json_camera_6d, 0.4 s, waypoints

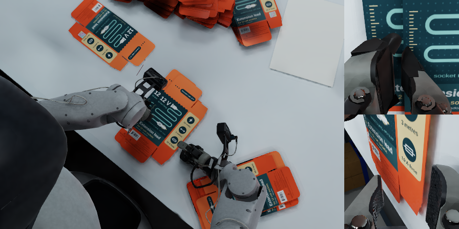R 32 100 1190, -67 -41 62, 39 52 76, 36. L -84 -13 1229, 16 3 99, 77 62 -15, 0. Camera 1210, 0 -24 -97
{"right": {"position": [0.032, 0.100, 1.190], "rotation": [0.636, -0.749, 0.187, 0.388, 0.520, 0.761], "gripper": 0.036}, "left": {"position": [-0.084, -0.013, 1.229], "rotation": [0.618, -0.782, -0.077, 0.769, 0.622, -0.148], "gripper": 0.000}}

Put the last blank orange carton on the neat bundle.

{"right": {"position": [0.027, 0.096, 1.200], "rotation": [0.635, -0.749, 0.189, 0.387, 0.521, 0.761], "gripper": 0.035}, "left": {"position": [-0.083, -0.007, 1.236], "rotation": [0.617, -0.783, -0.077, 0.770, 0.621, -0.148], "gripper": 0.000}}
